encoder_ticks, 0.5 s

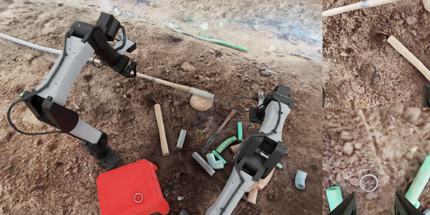R joints 2 143 135 -64 -4 -21, 556 -238 438, 30 8 -95, 38 -92 4, 39. L joints 13 77 96 -84 7 10, 272 308 669, 44 -2 -90, 2 -100 3, 98. Camera -76 -145 1186, 45 35 -82, 61 -80 0
2068,3680,3582,1321,2002,1812,39,2200,2923,3143,1091,2125,2164,98

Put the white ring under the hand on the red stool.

2072,3703,3583,1329,1989,1809,39,2200,2923,3143,1091,2125,2164,98
